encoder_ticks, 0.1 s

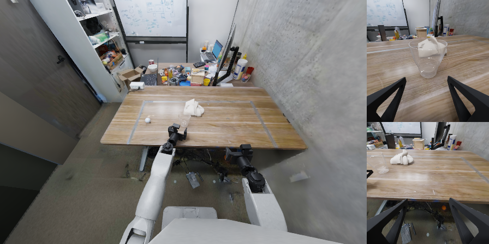R joints 30 -4 -2 125 -4 -27 1, 453 -243 101, 93 2 -37, 3 -100 2, 89. L joints -3 4 -11 -93 1 10 9, 637 88 52, 92 -33 -20, -34 -94 -1, 89. Torso joints -205. Camera 159 58 715, 63 1 -78, 1 -100 0
2386,1998,2020,3473,2008,1740,2063,89,2012,2098,1924,989,2063,2167,2149,89,-205

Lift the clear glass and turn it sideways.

2386,1998,2020,3473,2008,1740,2063,89,2062,2081,1915,1044,2057,2161,2141,89,-205
